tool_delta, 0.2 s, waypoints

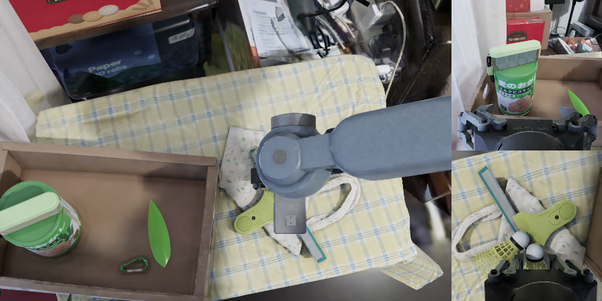R 85 1051 266, -1 99 16, -100 -1 -1, 34. L -282 955 73, 5 58 82, 100 -1 -5, 103. Camera 1098, 0 96 29, 100 0 0

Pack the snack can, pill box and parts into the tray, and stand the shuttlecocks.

R500500502500500499484
